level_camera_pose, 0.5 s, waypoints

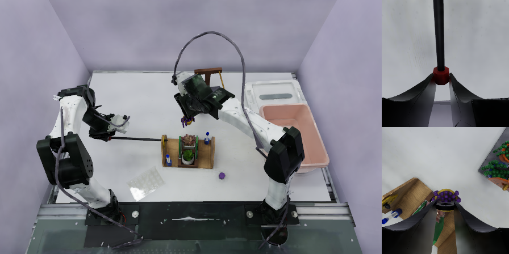R -15 750 533, -42 72 55, 78 -2 62, 26. L -336 824 452, 34 94 -3, -5 -1 -100, 22. Camera 948, 0 86 52, 100 0 0
R496687383458572555578498562026 L416706363534594497495499400022

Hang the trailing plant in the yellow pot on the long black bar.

R484688377432571515521499598000 L416706363534594497494499400000
